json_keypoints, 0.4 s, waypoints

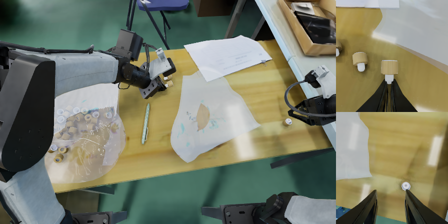R 267 -384 101, 37 21 -91, 29 -95 -10, 39. L 409 -1 35, 21 -63 -74, -94 -35 3, 8. Camera 52 12 551, 45 -5 -89, -5 -100 3
{"right": {"points": [223.1, -408.4, 209.7, 258.7, -355.5, 103.9, 275.6, -411.7, 97.9]}, "left": {"points": [383.0, 74.6, 124.3, 395.7, -6.2, 35.4, 421.8, 3.6, 34.7]}}

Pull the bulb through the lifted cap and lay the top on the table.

{"right": {"points": [227.7, -413.4, 193.3, 268.0, -379.1, 81.5, 273.7, -438.3, 81.3]}, "left": {"points": [384.3, 69.1, 114.4, 400.5, -5.3, 21.1, 419.2, 1.6, 20.9]}}
